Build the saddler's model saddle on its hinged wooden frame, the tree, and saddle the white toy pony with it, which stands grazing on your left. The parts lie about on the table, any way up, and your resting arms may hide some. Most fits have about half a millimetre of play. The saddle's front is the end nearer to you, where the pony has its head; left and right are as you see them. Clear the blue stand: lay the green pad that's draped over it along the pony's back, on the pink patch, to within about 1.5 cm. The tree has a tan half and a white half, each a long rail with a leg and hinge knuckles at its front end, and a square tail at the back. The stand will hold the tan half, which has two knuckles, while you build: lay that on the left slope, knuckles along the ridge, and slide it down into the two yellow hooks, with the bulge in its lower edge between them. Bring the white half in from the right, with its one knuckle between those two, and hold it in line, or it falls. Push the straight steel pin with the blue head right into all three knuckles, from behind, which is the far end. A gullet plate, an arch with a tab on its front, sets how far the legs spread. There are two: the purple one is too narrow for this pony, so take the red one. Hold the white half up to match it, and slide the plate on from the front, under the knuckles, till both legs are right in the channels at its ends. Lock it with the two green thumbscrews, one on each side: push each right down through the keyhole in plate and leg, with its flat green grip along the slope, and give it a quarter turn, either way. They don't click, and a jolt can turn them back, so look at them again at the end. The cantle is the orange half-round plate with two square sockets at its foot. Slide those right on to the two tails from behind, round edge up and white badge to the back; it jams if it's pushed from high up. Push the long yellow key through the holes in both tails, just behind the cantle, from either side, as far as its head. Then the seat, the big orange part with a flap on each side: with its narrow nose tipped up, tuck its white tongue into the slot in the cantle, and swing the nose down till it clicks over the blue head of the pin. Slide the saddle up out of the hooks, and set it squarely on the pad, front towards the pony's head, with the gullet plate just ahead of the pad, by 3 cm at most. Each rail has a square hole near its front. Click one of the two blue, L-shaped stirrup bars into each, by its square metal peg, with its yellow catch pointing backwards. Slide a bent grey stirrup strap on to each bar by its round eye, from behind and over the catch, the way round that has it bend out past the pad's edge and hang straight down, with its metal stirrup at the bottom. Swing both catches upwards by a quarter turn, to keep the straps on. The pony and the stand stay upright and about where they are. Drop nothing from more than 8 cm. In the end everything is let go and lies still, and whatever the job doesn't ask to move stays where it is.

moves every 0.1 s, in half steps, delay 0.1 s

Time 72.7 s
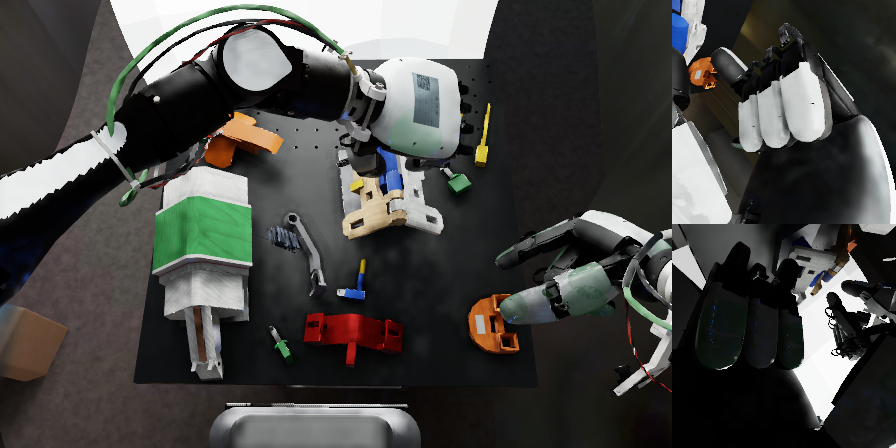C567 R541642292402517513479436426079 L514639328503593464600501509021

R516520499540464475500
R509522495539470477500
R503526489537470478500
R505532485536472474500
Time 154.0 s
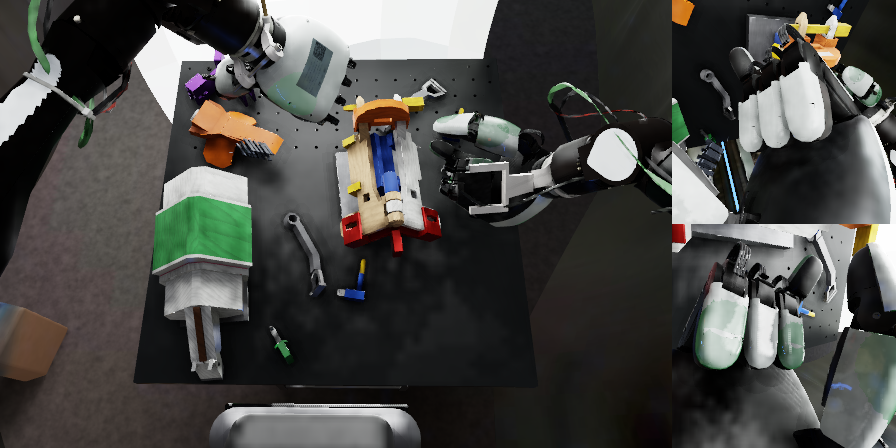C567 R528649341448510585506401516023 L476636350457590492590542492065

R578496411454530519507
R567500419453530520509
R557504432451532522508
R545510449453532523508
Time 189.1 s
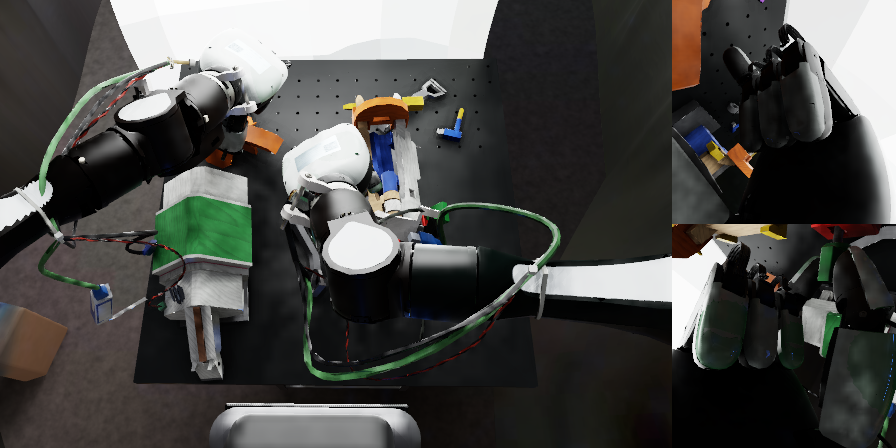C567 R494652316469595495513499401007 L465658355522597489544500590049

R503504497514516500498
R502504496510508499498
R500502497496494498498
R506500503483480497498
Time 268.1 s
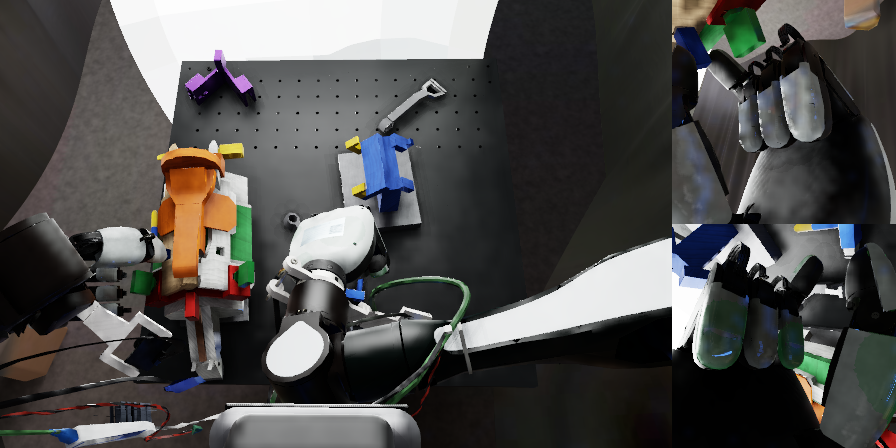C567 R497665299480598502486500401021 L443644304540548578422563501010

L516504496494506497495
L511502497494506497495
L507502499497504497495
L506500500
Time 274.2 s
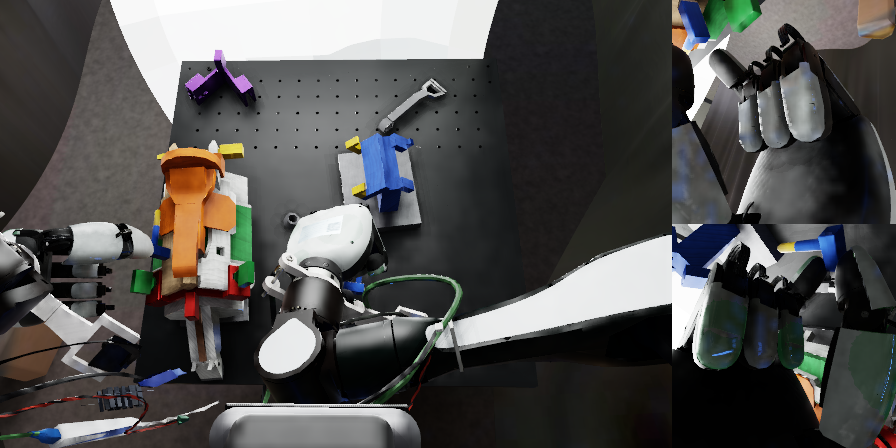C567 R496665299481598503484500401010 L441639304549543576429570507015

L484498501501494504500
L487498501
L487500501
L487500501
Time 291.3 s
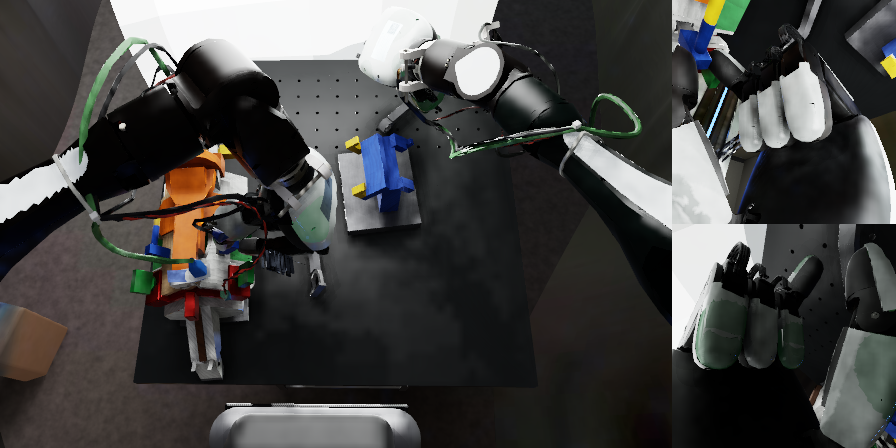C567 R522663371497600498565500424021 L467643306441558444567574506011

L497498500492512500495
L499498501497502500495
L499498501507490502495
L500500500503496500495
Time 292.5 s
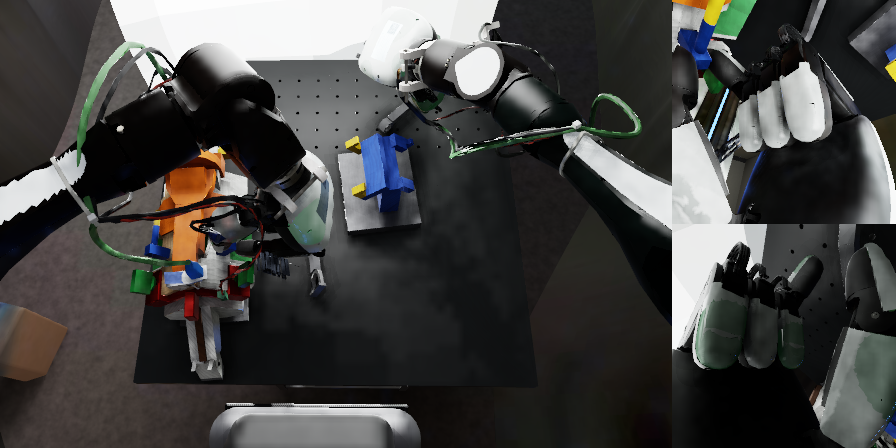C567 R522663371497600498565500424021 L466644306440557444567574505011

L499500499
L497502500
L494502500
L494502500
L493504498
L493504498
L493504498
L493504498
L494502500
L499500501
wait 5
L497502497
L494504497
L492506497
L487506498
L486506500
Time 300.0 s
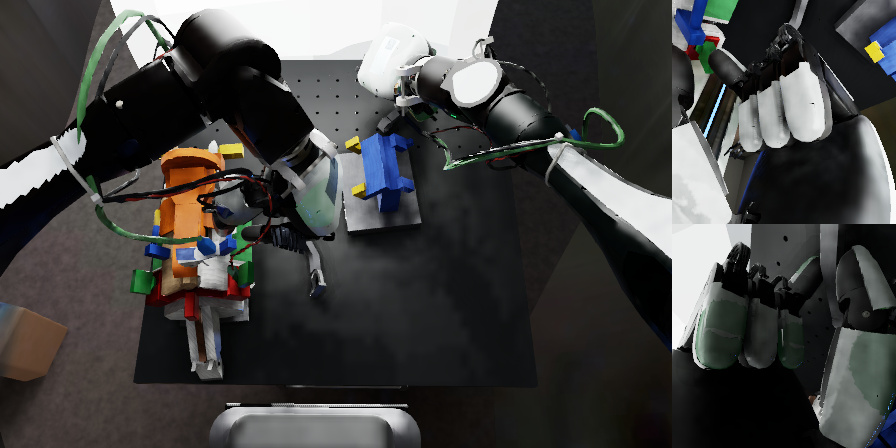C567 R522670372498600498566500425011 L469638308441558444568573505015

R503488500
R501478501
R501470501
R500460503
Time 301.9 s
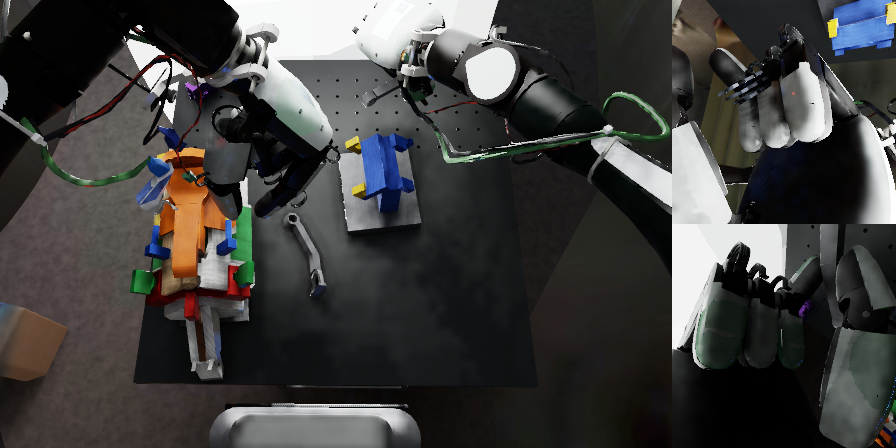C567 R515653367472596501554516417011 L475624309501545411578556529017

R450450442511516534495 L481474538453416462505
R439446442505514534495 L476482548448416466506
R432440446502512534495 L473484553447416468506
R428442442498510535495 L476482562444420468506
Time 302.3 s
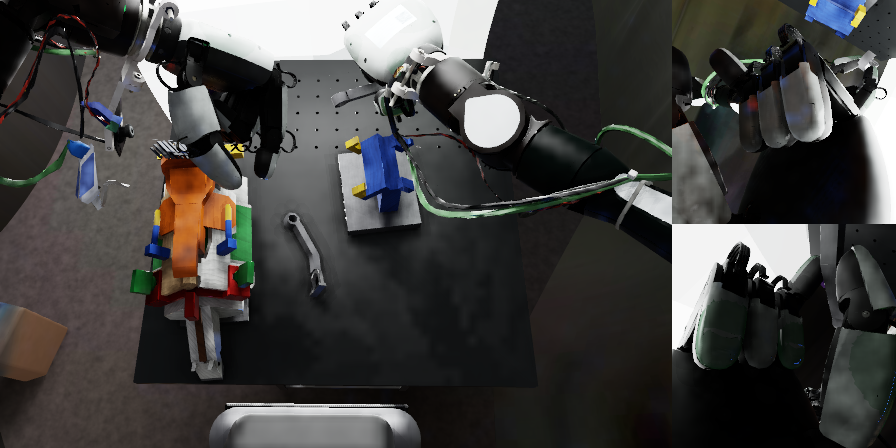C567 R505643357451587510539532413011 L476615315559504419569551552018

R425444439494510537495 L479478565441424468505
R422462430481508538495 L484474568437428466506
R424478426474508539495 L491468569437434463505
R429510426467506535495 L494462572436440459505
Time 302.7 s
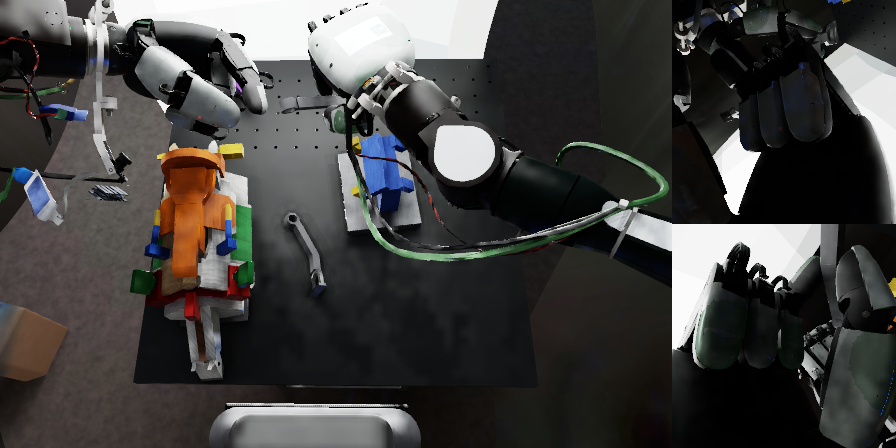C567 R490634345431572507524532408011 L475606329584456468554560559020

R435536427463504528495 L498458574433446456505
R448554437466504519495 L497458572433452451505
R454564444469504513495 L497458572436456448500
R461564454476502509495 L493466568435460446500
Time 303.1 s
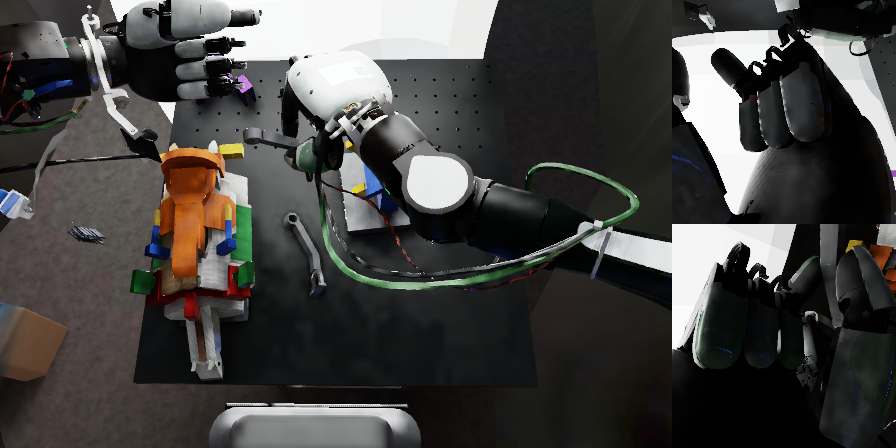C567 R480640333418558496514514402011 L474594345562427528557566548021

R464560460480502505495 L492470563436462445500
R470554465486500503495 L493482548444468451500
R472546468487500504495 L498488535453474457500
R479540476490500501495 L502496523464482468500
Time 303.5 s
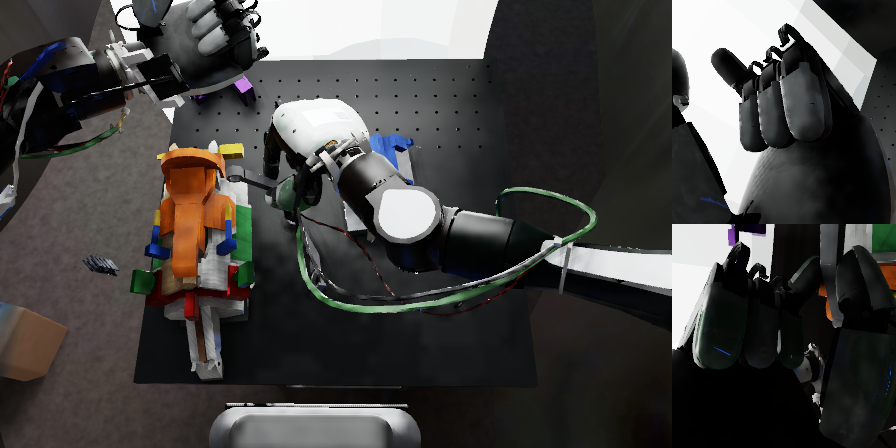C567 R473650326415552490512501401011 L472588359519432571572559537021

R485534481493500501495 L504500513472488477500
R489520488 L503500506485494487500
R496510496
R499504499
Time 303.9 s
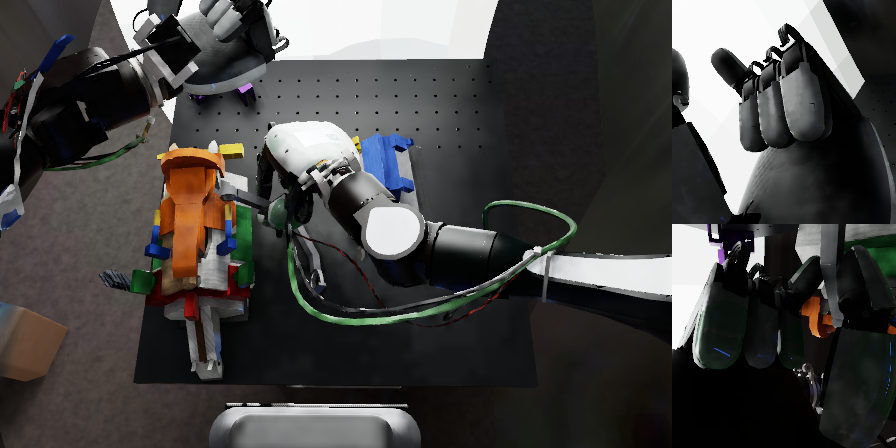C567 R471655322415550488512497401011 L472588361505444583578554532021

hold
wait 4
R500502497499502499495
R500502494
R500502494500504497495
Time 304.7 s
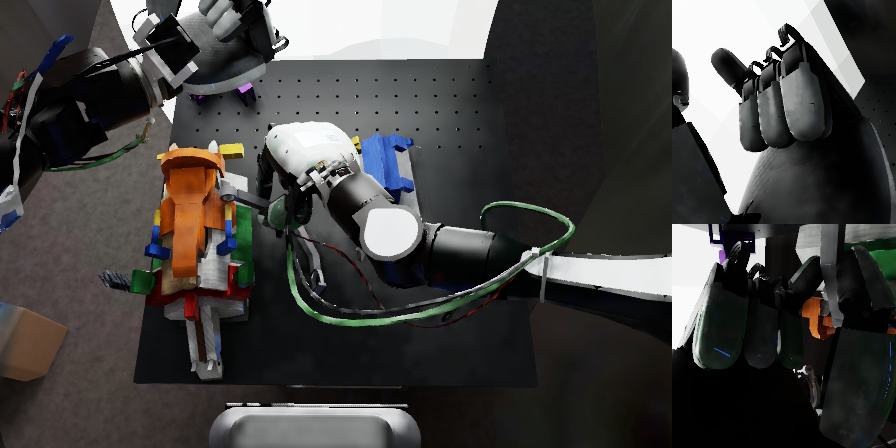C567 R471655323415551489511497401011 L472588361504444583577554533021

R500504494
R500502492
R502500493500502500495
R503500492
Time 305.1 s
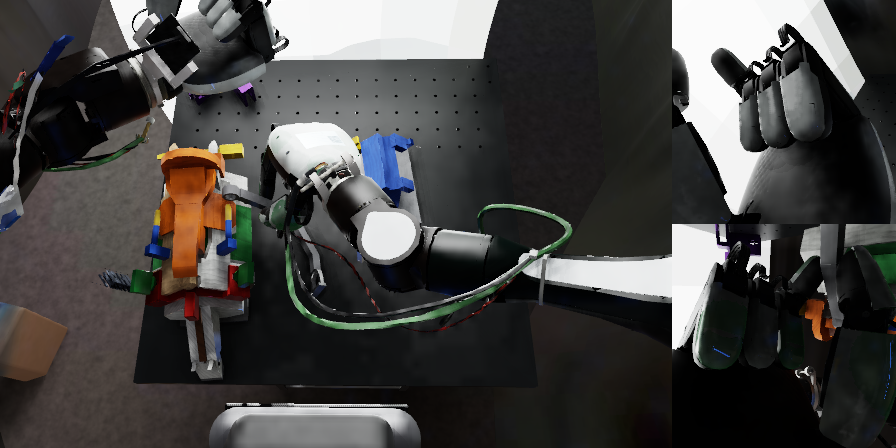C567 R472655323415552491509498400011 L472588361504444583577554533021

R503500492
R502502490
R500502492
R502502493
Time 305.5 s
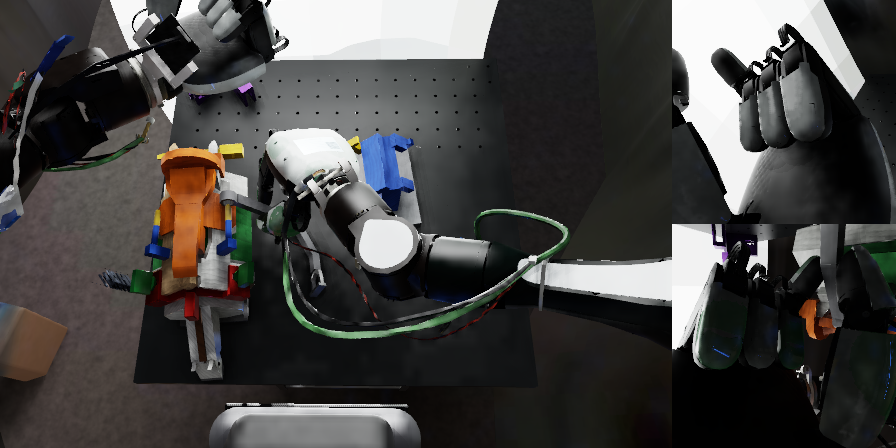C567 R471655321415552491509498400011 L472588361504444583577554533021

R503500494
R502500493
R503500492
R502500490
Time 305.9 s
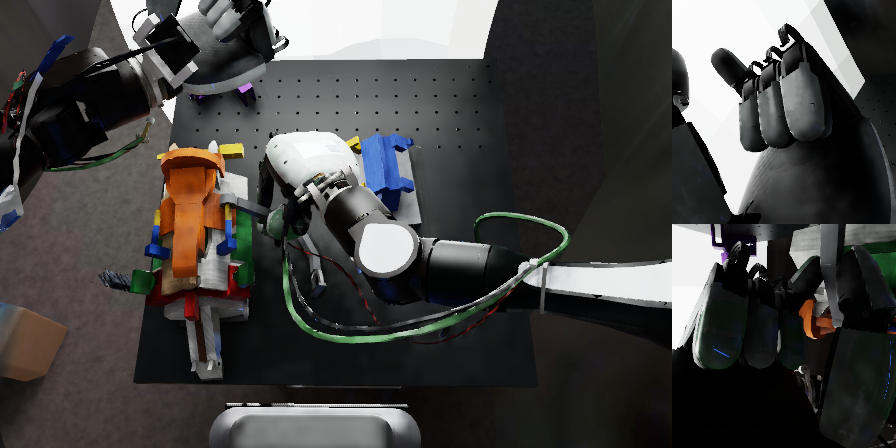C567 R471655320415552491509498400011 L472588361504444583577554533021

R503502492
R503502492
R503502492
R502500493
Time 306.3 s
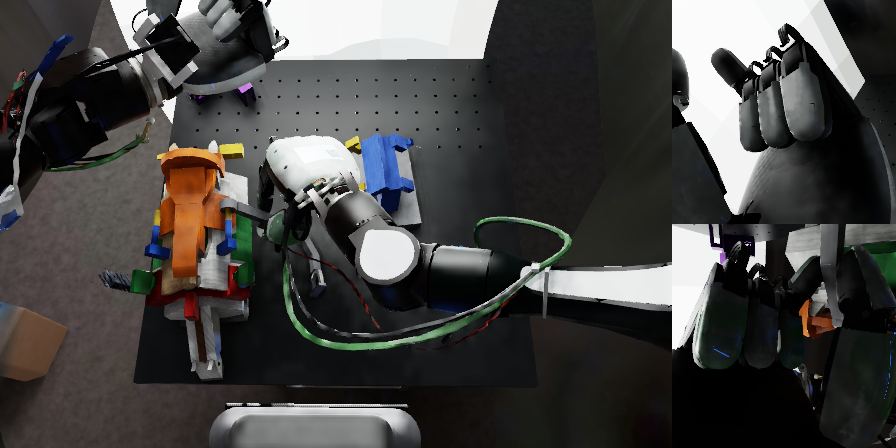C567 R471655318415552491509498400011 L472588361504444583577554533021

R502500496
hold
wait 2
R500500494
R500502492
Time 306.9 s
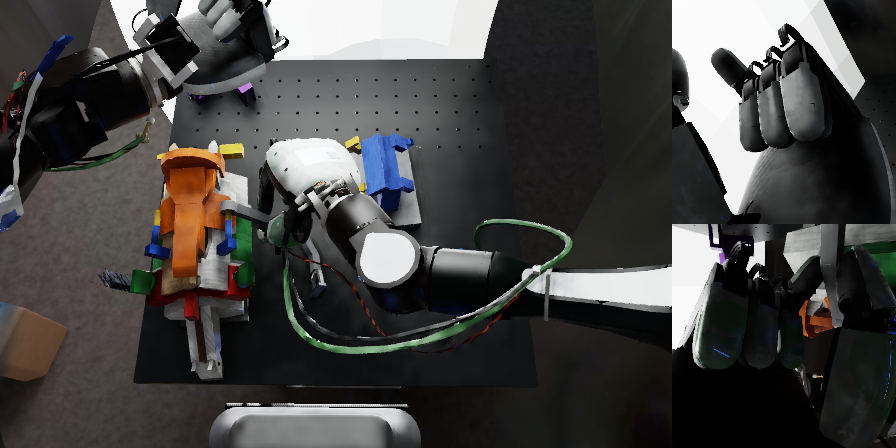C567 R471655318415552491509498400011 L472588361504444583577554533021

R500502486
R502502484
R502500484
R503500486
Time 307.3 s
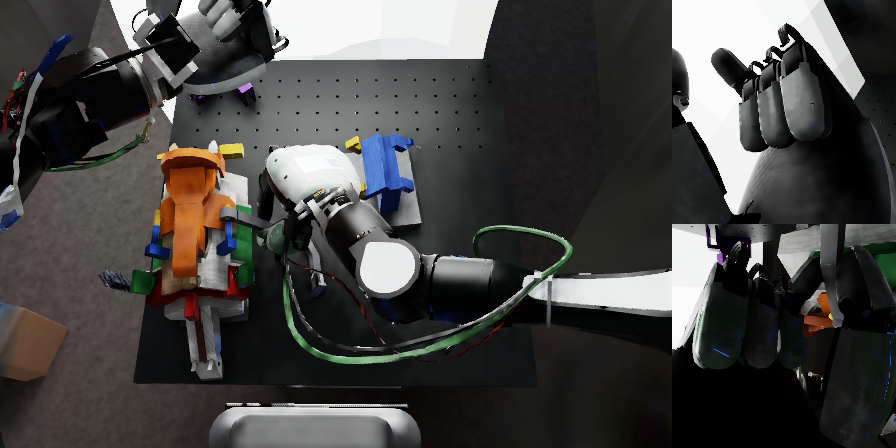C567 R471655315415552491509497400011 L472588361504444583577554533021

R503500486500500503495
R502502484
R502504484500500503495
R502502484500500506495
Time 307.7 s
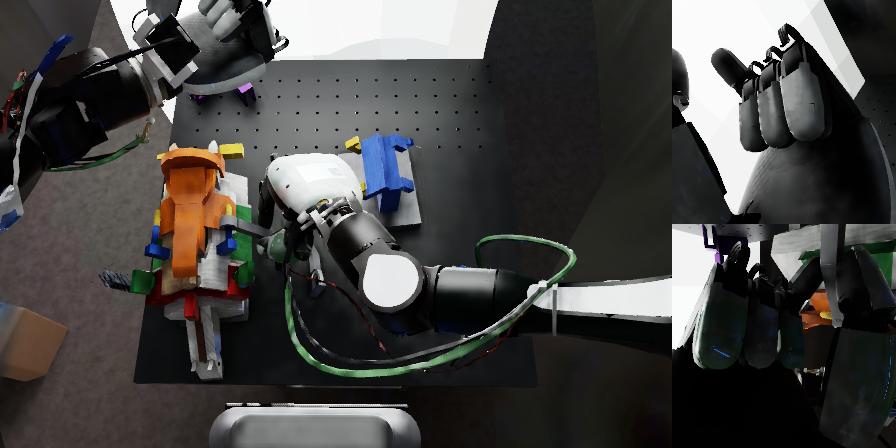C567 R472655313414551491509498400011 L472588361504444583577554533021

R502504484
R503504486498500504495
R499504490498500510495
R499506496500500511495
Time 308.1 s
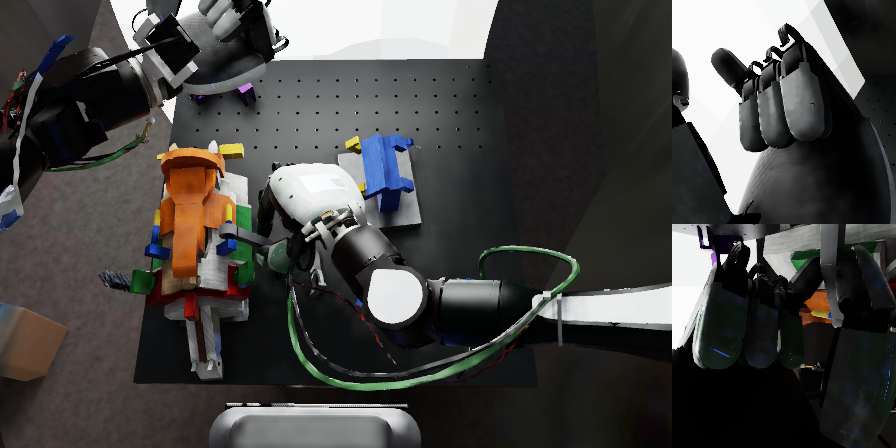C567 R471655310412546491508498400011 L472588361504444583577554533021

R503510500
R503508500
hold
hold
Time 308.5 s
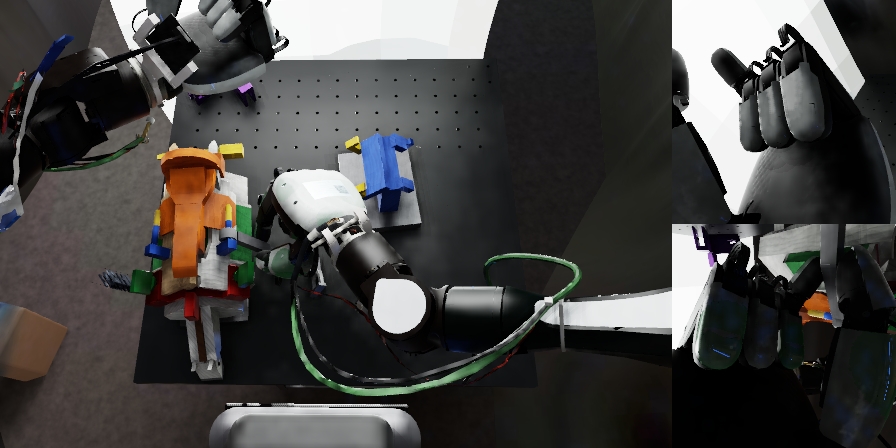C567 R471656309410543491509498400011 L472588361504444583577554533021

hold
R500500500500500500517
R500500500500500500517
R500500500500500500512
R500500500500500500507
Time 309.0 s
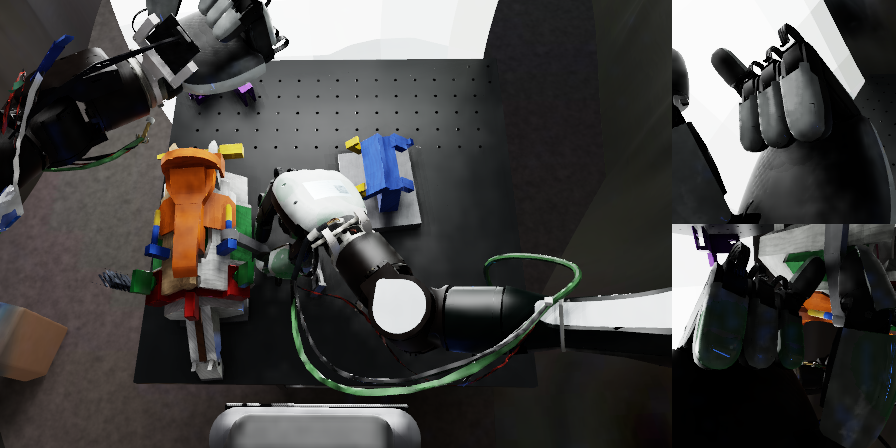C567 R471656309410543491509498400014 L472588361504444583577554533021

R500500500500500500505
R500500500500500500505
R500500500500500500505
R503490500
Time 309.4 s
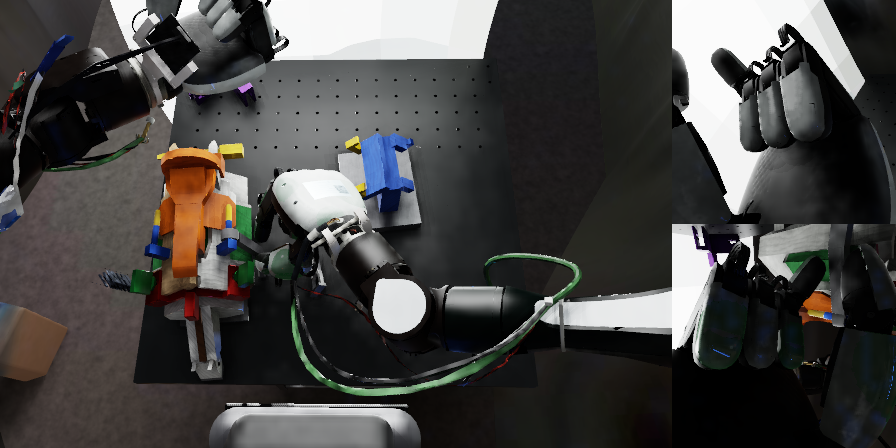C567 R471656309410543491509498400016 L472588361504444583577554533021

R507482499
R520466503
R530452505
R523462506
R514480509
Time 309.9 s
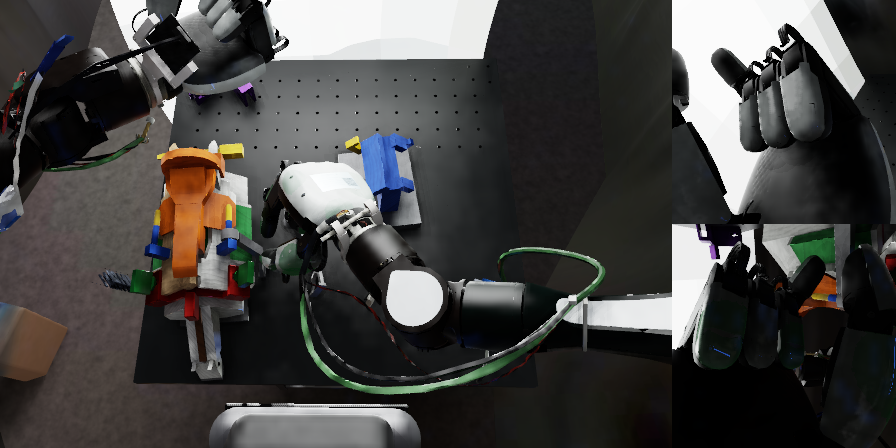C567 R474651309410543491509498400016 L472588361504444583577554533021

R507494504
hold
hold
hold
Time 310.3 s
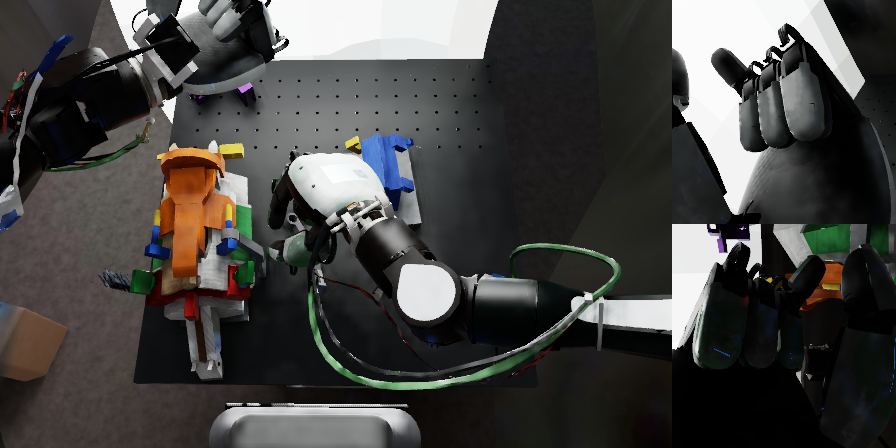C567 R476649310410543492508498400016 L472588361504444583577554533021

hold
R503488500500500500505
R507478502500500500505
R507470504491504505507
R511468509486512508506
R507474516471520514507
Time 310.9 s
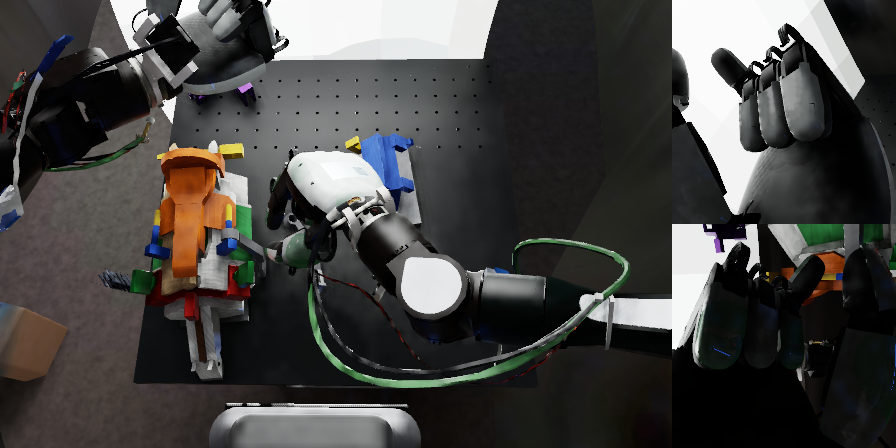C567 R476646309409541491507493400017 L472588361504444583577554533021

R501482518461526518507
R497486520456530520507
R497488523456532520507
R494488520454530522507
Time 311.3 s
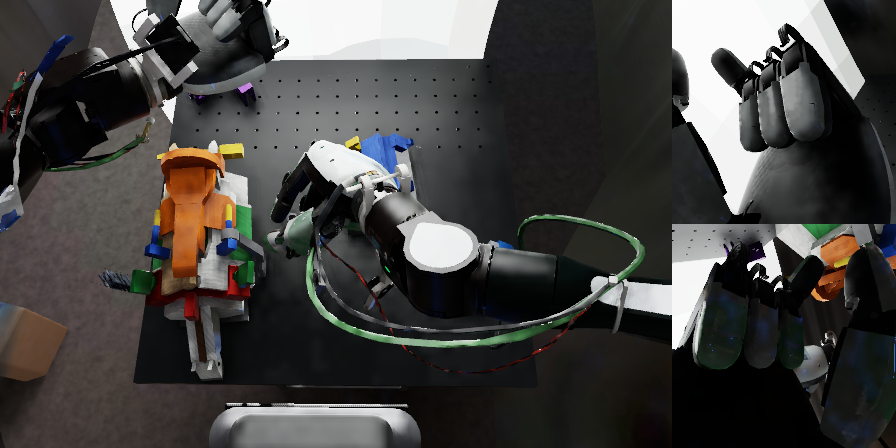C567 R477644311404529498492466406020 L472588361504444583577554533021

R491486517453530523507
R491484517453530523506
R491484517454528522506
R493486515459526520505
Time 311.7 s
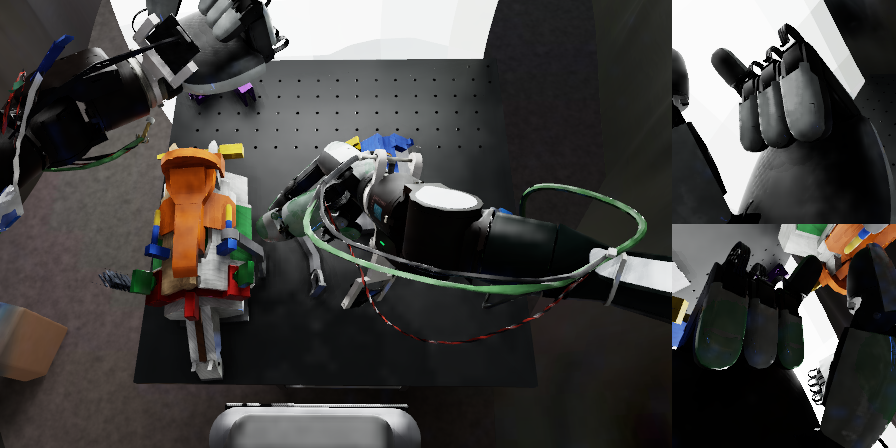C567 R475642313402515510482435426023 L472588361504444583577554533021

R494486517461524518505
R488492511469520513500
R481496510477516511500
R476506501489508505500
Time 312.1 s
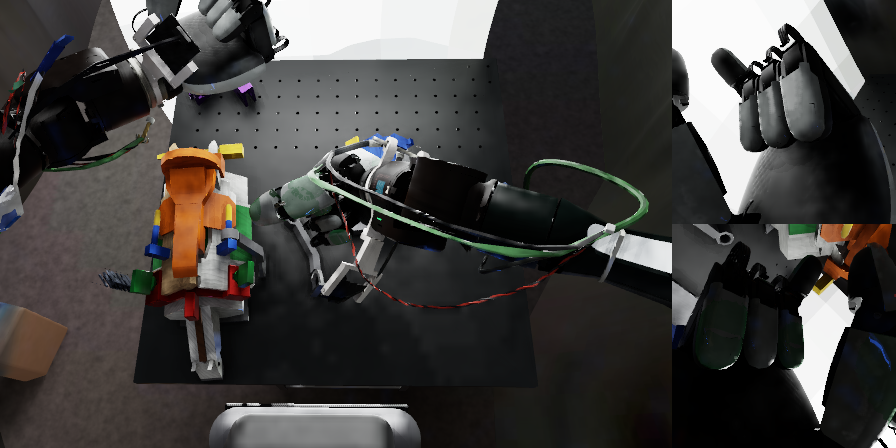C567 R474640315403508523481417448024 L472588361504444583577554533021

R470512495
R480510494
R490508496
R497506500
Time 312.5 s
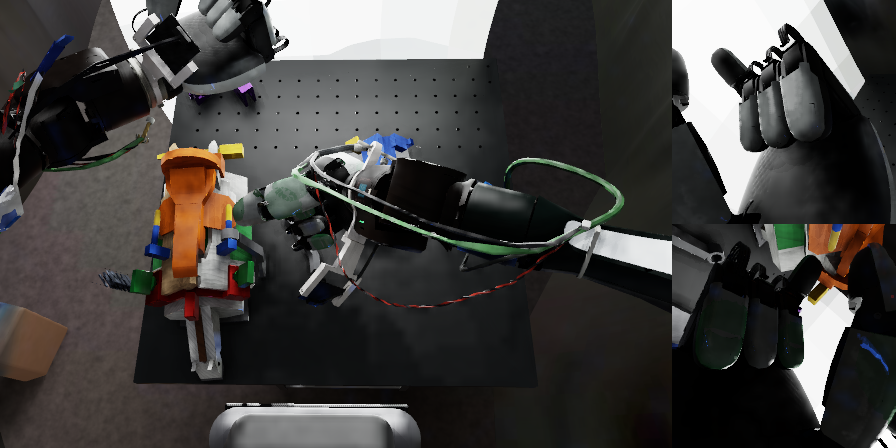C567 R469640314403507525482415451024 L472588361504444583577554533021

R501504501
hold
R503502503
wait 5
R492506500
R484508498
R479510495
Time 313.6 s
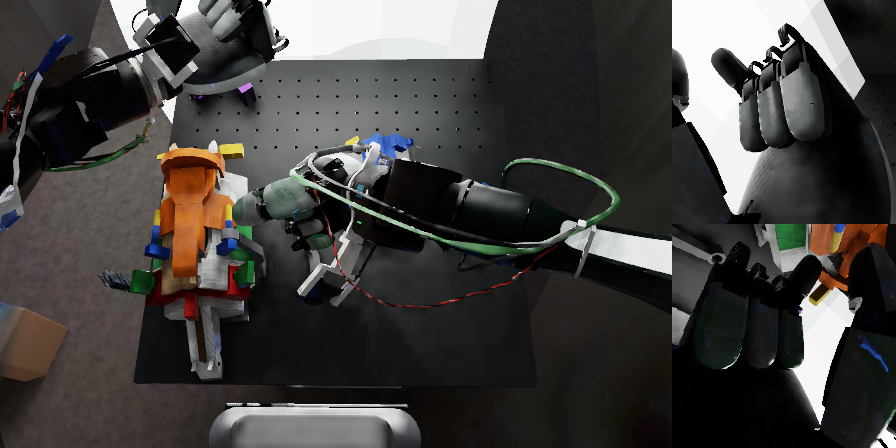C567 R469641315404507526481415451024 L472588361504444583577554533021

R473510492
R477500494
R480492494
R484488498
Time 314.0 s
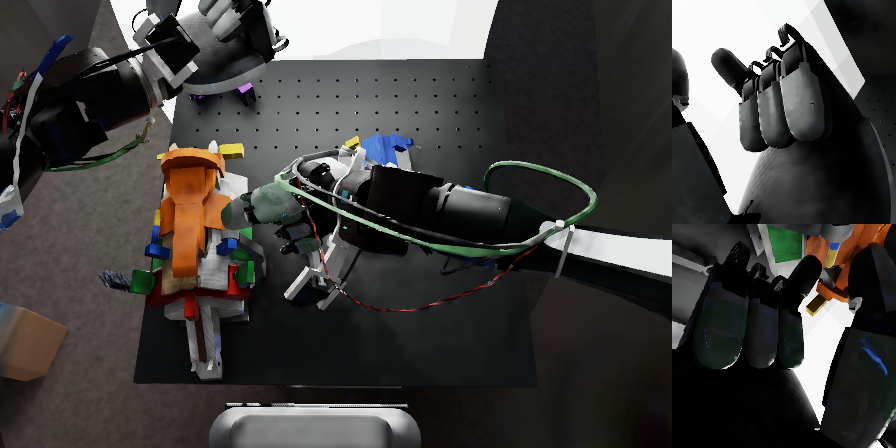C567 R466643314404508525481415452024 L472588361504444583577554533021

R486488503
R486486503
R484488501
R486486500
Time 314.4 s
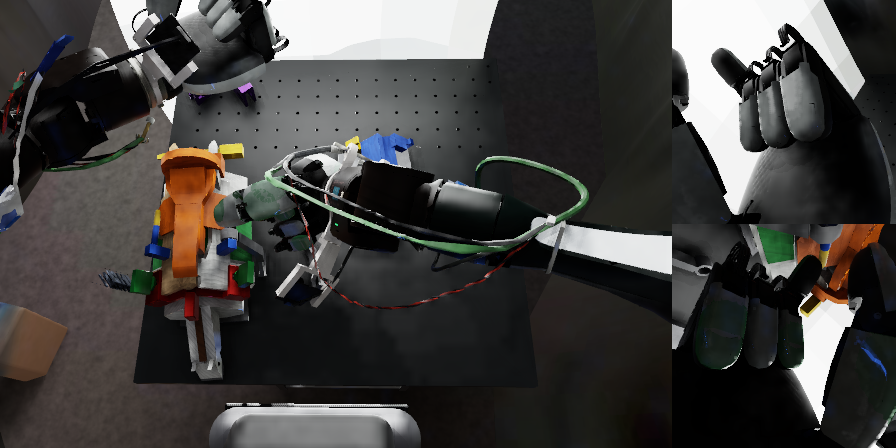C567 R464641315404508526480415452024 L472588361504444583577554533021

R484486498
R483484494
R480482488
R482482487
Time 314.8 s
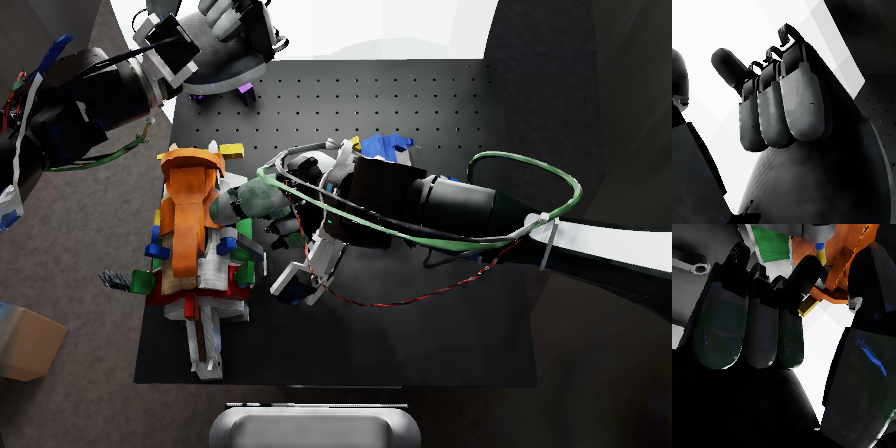C567 R463641315404509526479415452024 L472588361504444583577554533021

R483484488
R485484487
R485486484
R489488486
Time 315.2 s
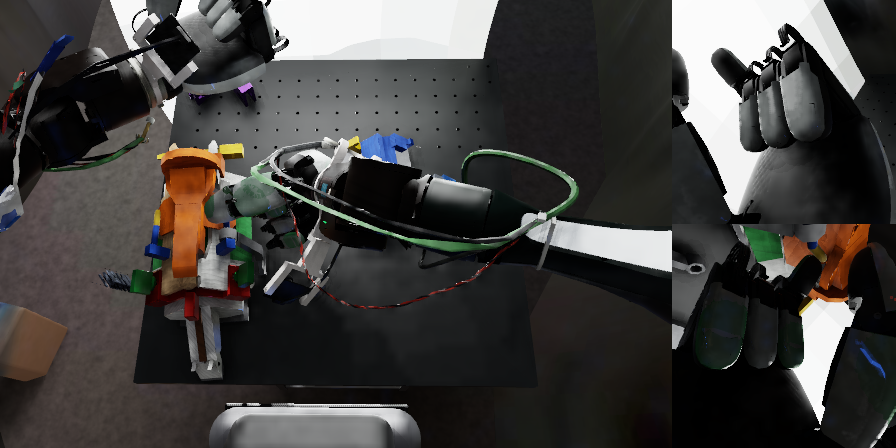C567 R462639315404509527478415452024 L472588361504444583577554533021

R492492489
R493494490
R495494491
R492494497
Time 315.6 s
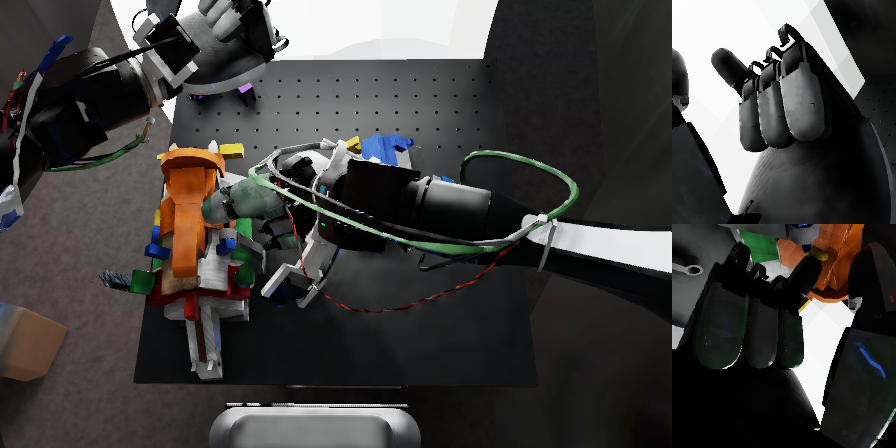C567 R462638314404509527479415452024 L472588361504444583577554533022

R489494500
R489494503
R489494503
R499492501
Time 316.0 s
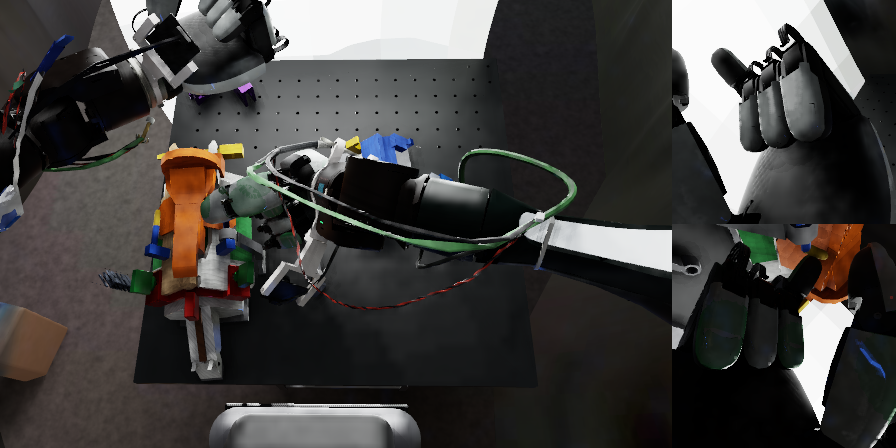C567 R461638314404509527479415452024 L472588361504444583577554533022

R506490500
R511488500
R508490503
R510490504
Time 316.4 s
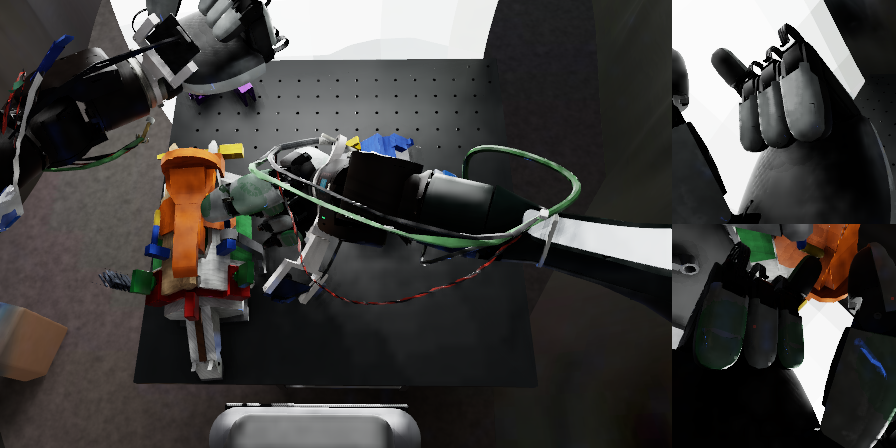C567 R462638315404508525480415452024 L472588361504444583577554533022

R513490502
R514490503
R514492503
R507492502
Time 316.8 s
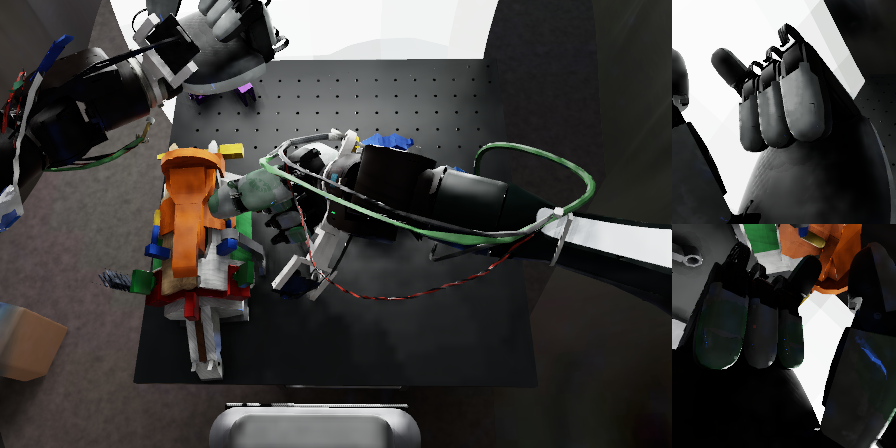C567 R464637315404508525480415452024 L472588361504444583577554533022

R503494500
R499496499
R499496499
R499496499
R497496497
R497496497
R499496499
R499496499
R499496499
R499496499
R499496499
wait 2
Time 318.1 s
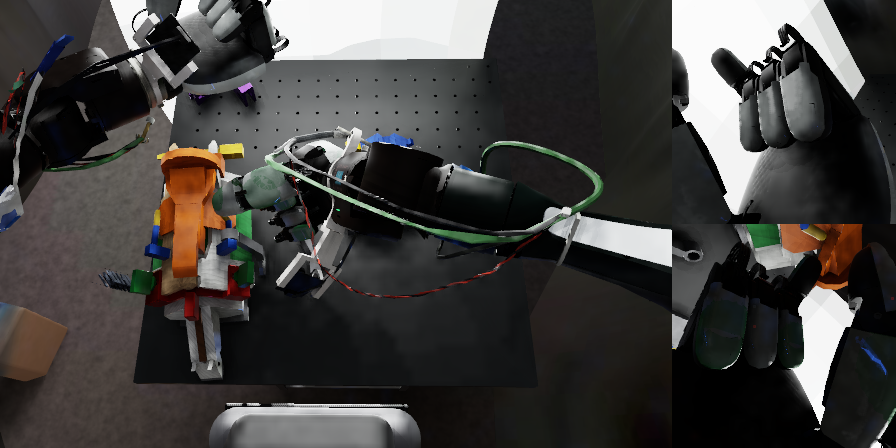C567 R465636315404508526480415452024 L472588361504444583577554533022

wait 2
R511492503
R527484508
R528504515
R526528522
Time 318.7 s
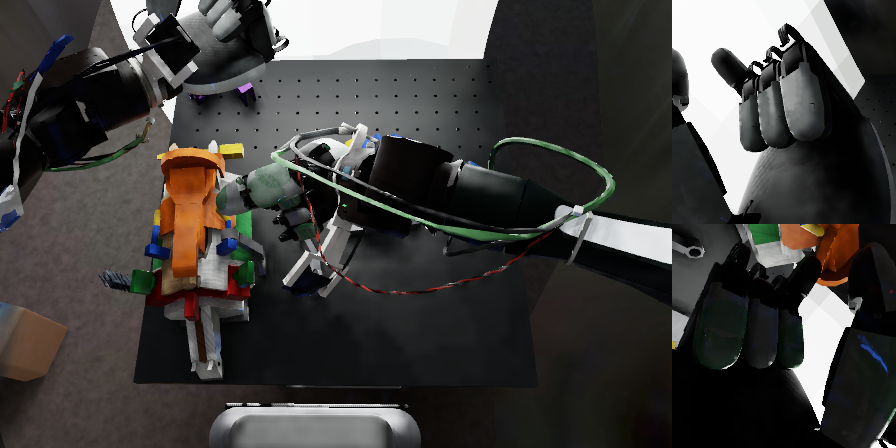C567 R467634315403507524481415451024 L472588361504444583577554533022

R504532510
R486528500
R483514497
R487506493
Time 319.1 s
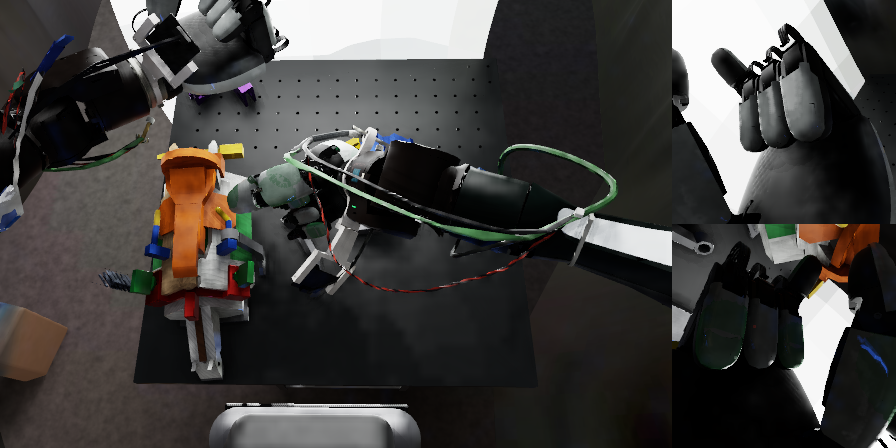C567 R468638317404507526481415452024 L472588361504444583577554533022

R496504498
hold
hold
R501504501
R501504501
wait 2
R493506501
R487508501
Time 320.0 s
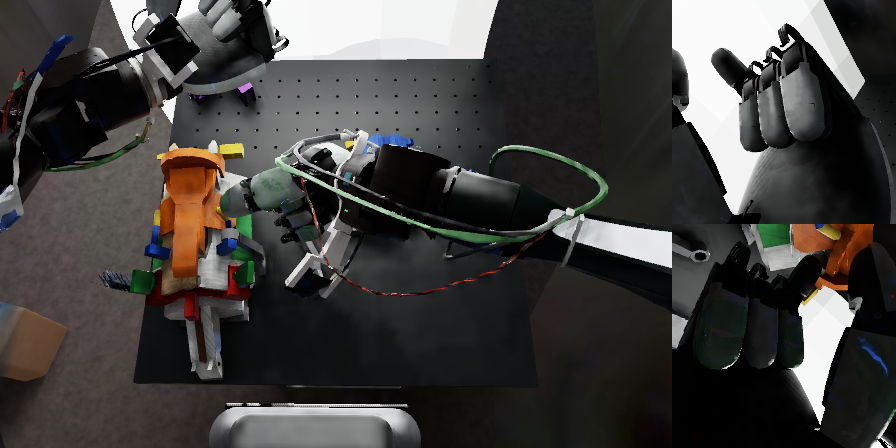C567 R466638316403507525481415451024 L472588361504444583577554533022

R479510498500500497500
R473510495
R476502487
R481494483
